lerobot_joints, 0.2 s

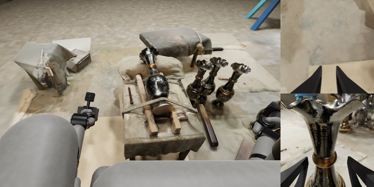R joints 4 8 44 -78 9 -12 4, 473 -620 224, 64 -77 -1, -77 -64 0, 60. L joints 13 22 7 -104 3 39 -7, 544 335 99, 73 11 -68, -3 -98 -19, 21. Torso joints 15. Base. Camera 63 61 732, 70 0 -71, 0 -100 0
{"right_j1.pos": 4.1, "right_j2.pos": 8.2, "right_j3.pos": 43.5, "right_j4.pos": -77.6, "right_j5.pos": 9.3, "right_j6.pos": -11.6, "right_j7.pos": 4.1, "right_grip.pos": 66, "left_j1.pos": 13.3, "left_j2.pos": 21.5, "left_j3.pos": 7.0, "left_j4.pos": -104.0, "left_j5.pos": 2.7, "left_j6.pos": 38.8, "left_j7.pos": -7.1, "left_grip.pos": 23, "t1.pos": 15.0, "forward.pos": 0.0, "left.pos": 0.0, "turn_left.pos": 0.0}

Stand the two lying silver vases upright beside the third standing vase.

{"right_j1.pos": -2.0, "right_j2.pos": 11.0, "right_j3.pos": 42.6, "right_j4.pos": -66.1, "right_j5.pos": 9.4, "right_j6.pos": -15.9, "right_j7.pos": 4.1, "right_grip.pos": 63, "left_j1.pos": 13.3, "left_j2.pos": 21.5, "left_j3.pos": 7.0, "left_j4.pos": -104.0, "left_j5.pos": 2.7, "left_j6.pos": 38.8, "left_j7.pos": -7.1, "left_grip.pos": 24, "t1.pos": 15.0, "forward.pos": 0.0, "left.pos": 0.0, "turn_left.pos": 0.0}
